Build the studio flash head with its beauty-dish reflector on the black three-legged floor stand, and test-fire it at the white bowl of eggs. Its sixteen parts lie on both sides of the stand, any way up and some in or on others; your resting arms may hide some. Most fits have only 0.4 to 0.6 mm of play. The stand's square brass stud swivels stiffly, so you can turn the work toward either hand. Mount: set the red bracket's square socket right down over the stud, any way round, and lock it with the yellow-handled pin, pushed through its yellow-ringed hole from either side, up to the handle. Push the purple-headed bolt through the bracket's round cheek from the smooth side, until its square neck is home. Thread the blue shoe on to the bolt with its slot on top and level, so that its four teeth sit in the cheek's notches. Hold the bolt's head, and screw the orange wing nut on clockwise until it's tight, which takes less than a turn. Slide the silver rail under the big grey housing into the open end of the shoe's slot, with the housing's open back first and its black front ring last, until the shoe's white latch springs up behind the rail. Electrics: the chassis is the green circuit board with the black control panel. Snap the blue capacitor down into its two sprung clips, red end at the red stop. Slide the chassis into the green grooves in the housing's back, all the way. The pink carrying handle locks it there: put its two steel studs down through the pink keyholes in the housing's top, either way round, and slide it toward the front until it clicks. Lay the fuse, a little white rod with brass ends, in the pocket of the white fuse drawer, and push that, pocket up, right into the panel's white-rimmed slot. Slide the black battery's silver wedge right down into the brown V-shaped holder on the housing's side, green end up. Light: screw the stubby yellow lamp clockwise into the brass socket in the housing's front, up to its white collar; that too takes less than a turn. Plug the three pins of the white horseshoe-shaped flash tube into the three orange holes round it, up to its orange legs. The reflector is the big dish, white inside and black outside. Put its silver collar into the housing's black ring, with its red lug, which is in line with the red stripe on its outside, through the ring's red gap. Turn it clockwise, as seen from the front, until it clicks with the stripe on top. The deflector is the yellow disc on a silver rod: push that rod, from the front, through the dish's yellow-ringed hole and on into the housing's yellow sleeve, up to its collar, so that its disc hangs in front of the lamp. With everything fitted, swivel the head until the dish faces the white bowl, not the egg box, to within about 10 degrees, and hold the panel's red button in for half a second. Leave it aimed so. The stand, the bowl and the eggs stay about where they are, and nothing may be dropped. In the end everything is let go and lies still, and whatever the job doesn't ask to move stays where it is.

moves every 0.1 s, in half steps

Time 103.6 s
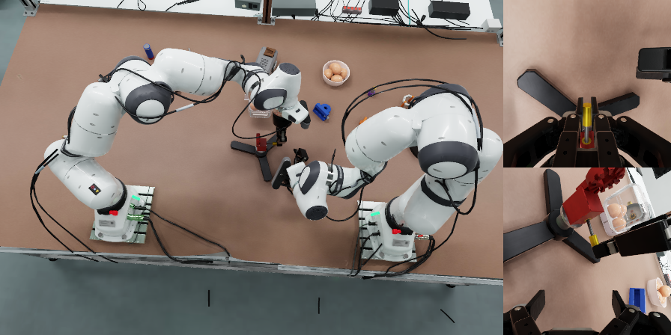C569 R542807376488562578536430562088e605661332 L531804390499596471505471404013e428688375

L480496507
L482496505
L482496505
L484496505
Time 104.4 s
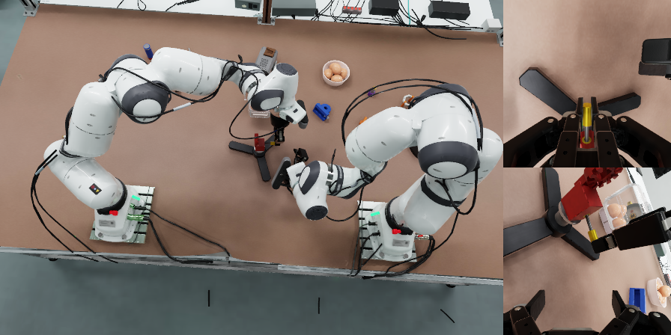C569 R542807376488562578536430562088e605661332 L529804390499596472507472404013e426686375

L498498502
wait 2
L502498500500502498490
L506500500
L506500498
L506500498500504500490
L504500498
L500500498
L498500498
L494500496
L492500496
L492500498500502498490
L490500498
L492498498500500494490
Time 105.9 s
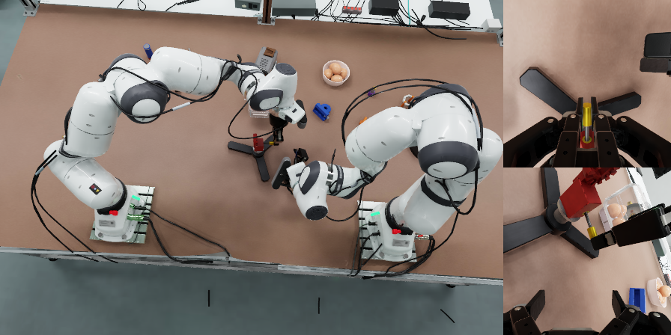C569 R542807376488562578536430562088e605661332 L527804390499596473507473404013e426685374

L496498498500500494490
L500498498500498492490
L504498496500500492490
L508498496500500492490
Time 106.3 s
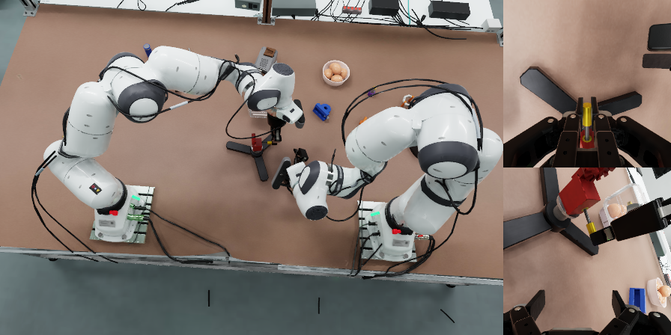C569 R542807376488562578536430562088e605661332 L526804391499596473508474404013e425684374

L510498496498500492490
L512498496498500494490
L512498496498500494490
L512498496498500494490
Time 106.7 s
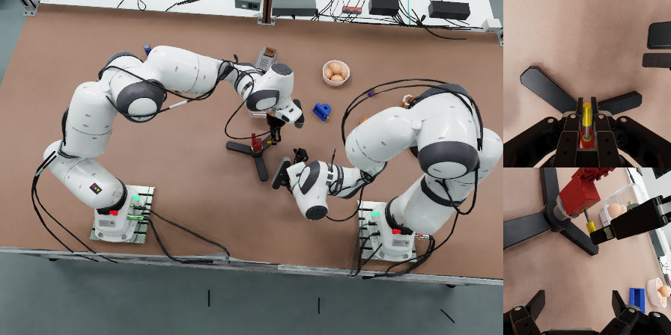C569 R542807376488562578536430562088e605661332 L525804391500596473508473404013e424684374

L512500496
L512500496
L512500496
L508500496
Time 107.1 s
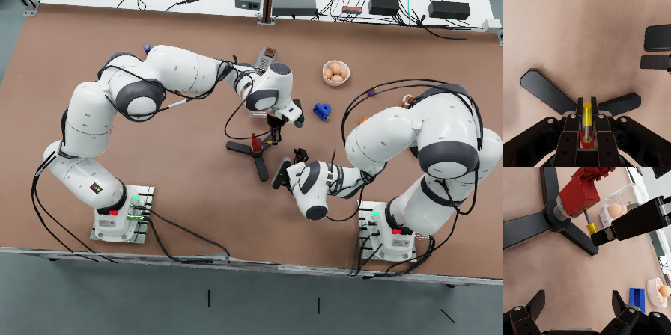C569 R542807376488562578536430562088e605661332 L526803391502596473507473404013e424683374

L506502496
L506502496
L504502496
L504502496
L504502496
L504502496
L504502496
L504502496
L504502496
L504502498
L504502498
L504502498
L504502498
L504502498
L504502498
R488494500508492488460 L504502498
R478490499515484475460 L504502498
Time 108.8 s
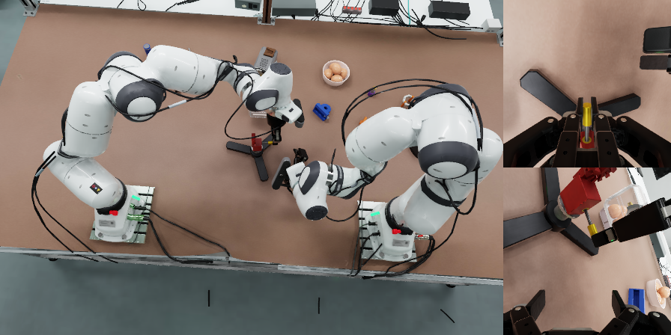C569 R541806377488561578532428561080e605661332 L526803391502596473507473404013e424683374

R466486497521476465460 L504502498
R456486492522474461466 L504502498
R451492486524474459482
R449500484524474457490
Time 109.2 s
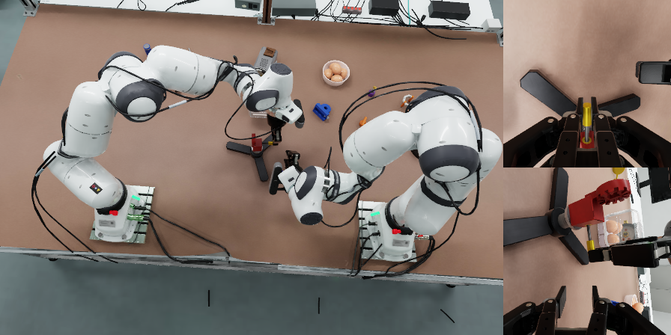C569 R537801377488554583510417555038e604661330 L527803390502596473507473404012e424683374

R447508480522476455500
R447512480522478453500
R445512480522480453500
R445512480522480453500
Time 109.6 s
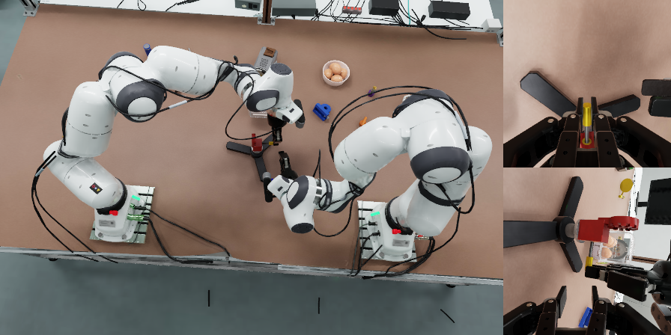C569 R531797375488546588484412544038e599664330 L527803390502596473507473404012e424684374

R445512480522482453500
R445510480522482453500
R445510480524484451500
R447510480524484451500
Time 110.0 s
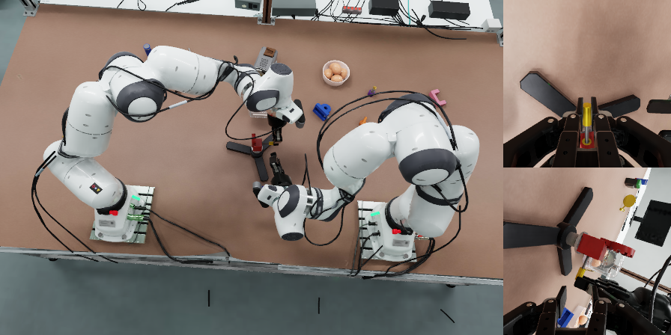C569 R524794373489538592459414531038e593668330 L527803390503596473507473404012e424684374

R447512480524486451500
R449512482524488451500
R451512486524490451500
R452514490524490449500
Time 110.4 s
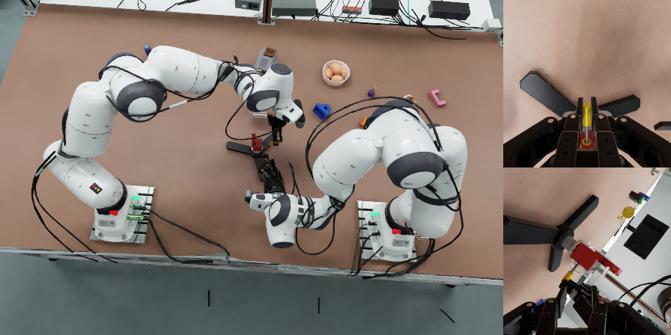C569 R518791370490530595438424517038e586672329 L527804390503596473507473404012e424684374

R454514494524492449500
R456516496524492449500
R458516500524494449500
R460516502526494449500
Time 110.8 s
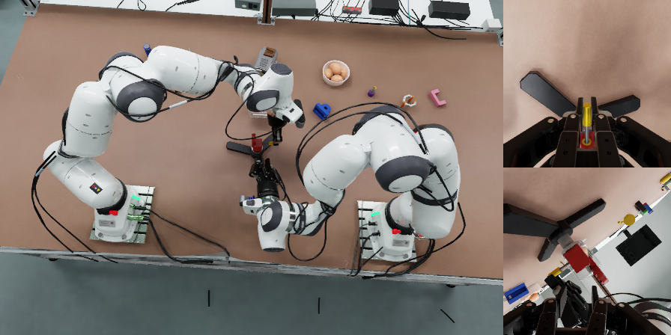C569 R513789369492522597419441507038e581676328 L527804390503596473507473404012e424684374

R460516506526494449500
R462516510526494449500
R463516514526494449500
R463516520528494449500
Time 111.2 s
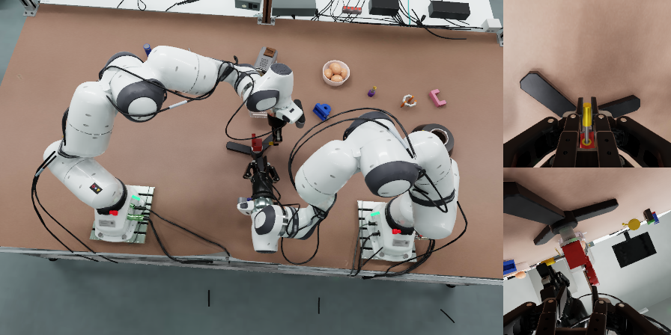C569 R510788371495515599407464501038e577681327 L527804390502596473507473404012e424684374

R463516524526494451500
R465518525526494455500
R467520525524494459500
R471520527524494461500
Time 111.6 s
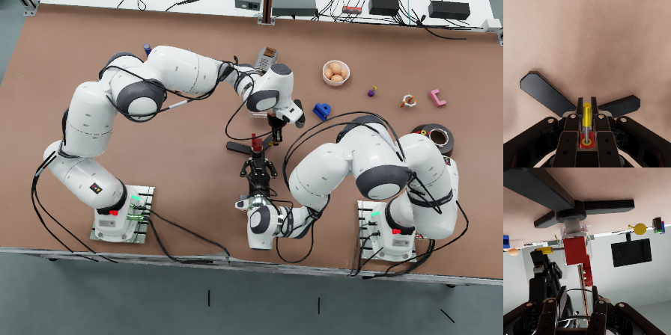C569 R508787374497507600401487498038e573685326 L527804390502596473507473404012e424684374

R473520529521494469500
R473520533519494477500
R475518535515494485500
R475518535512494492500
